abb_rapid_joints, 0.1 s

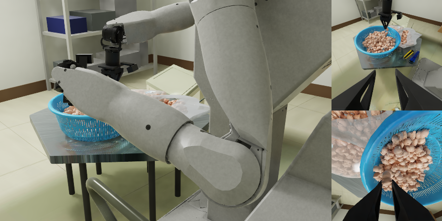R joints -69 -27 90 83 36 46 69, 606 5 159, 6 2 -100, -31 95 0, 23. L joints -32 20 26 -130 0 30 68, 358 290 240, 55 -65 -53, -76 -65 0, 46. Camera -439 855 571, 62 -69 -36, -75 -66 -1
T_ROB_R: MoveAbsJ [-69.1,-26.9,90.0,83.4,36.1,46.5,68.9], vmax, fine, tool0;
T_ROB_R: g_MoveTo 23.0;
T_ROB_L: MoveAbsJ [-31.5,20.3,26.0,-130.0,0.3,30.3,67.6], vmax, fine, tool0;
T_ROB_L: g_MoveTo 46.1;

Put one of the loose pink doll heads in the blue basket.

T_ROB_R: MoveAbsJ [-70.2,-19.4,91.6,71.5,39.8,49.5,62.9], vmax, fine, tool0;
T_ROB_R: g_MoveTo 17.2;
T_ROB_L: g_MoveTo 47.3;
